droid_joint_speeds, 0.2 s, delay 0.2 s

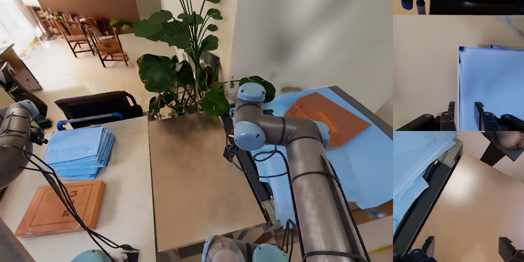R joints 77 -110 113 -93 -90 -53, 365 -227 280, -1 0 -100, -65 76 0, 88. L joints 127 -47 59 -100 -106 212, 578 783 140, 14 -24 -96, 6 -97 25, 31. Camera -54 -67 898, 67 0 -74, -2 -100 -2

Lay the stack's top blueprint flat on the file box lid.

[0.00, 0.00, 0.00, 0.00, 0.00, 0.00, 0.00, 0.00, 0.01, 0.02, -0.02, 0.00, 0.00, 0.65]
